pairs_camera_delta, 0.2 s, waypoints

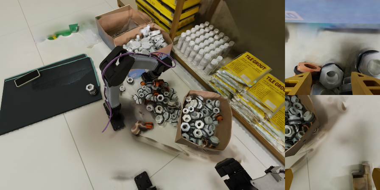R 294 268 389, 41 22 88, 47 78 -42, 93. L 36 -123 877, -23 4 97, 85 -48 22, 41. Camera 784, 1 -47 -89

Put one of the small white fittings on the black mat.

R: position x=+0 y=+0 z=+0 | L: position x=-1 y=+2 z=+10 rotation rx=+0.3 ry=-0.2 rz=+0.3 grip=-1
